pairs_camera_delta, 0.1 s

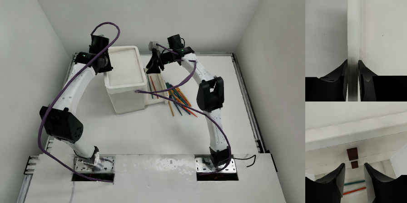R -24 -180 973, -94 22 27, -5 -85 52, 31. L -240 -170 890, -18 -25 95, 97 -21 13, 15. Camera 950, 0 -50 -87

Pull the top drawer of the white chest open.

R: position x=-10 y=+2 z=+0 rotation rx=+0.0 ry=+0.2 rz=+0.3 grip=+1 | L: position x=-1 y=+2 z=+7 rotation rx=-1.2 ry=-0.1 rz=-0.5 grip=-15
